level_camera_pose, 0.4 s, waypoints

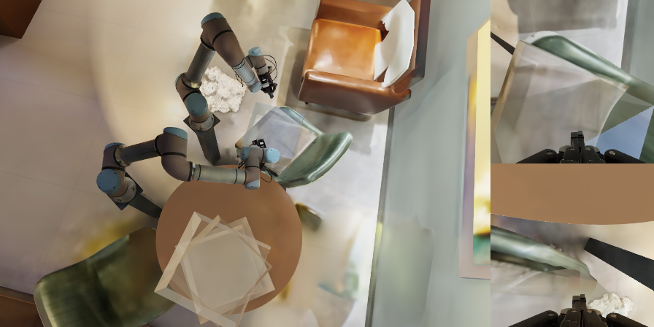R 61 1828 625, -26 91 33, -89 -35 28, 1. L 169 1828 1021, 37 76 -53, 79 -56 -25, 0. Camera 1799, 0 95 30, 100 0 0
R515957406474591533411465528001 L542957505537576447579444475000

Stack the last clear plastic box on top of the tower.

R516971413476592532410467528000 L539971501537577448579444475000
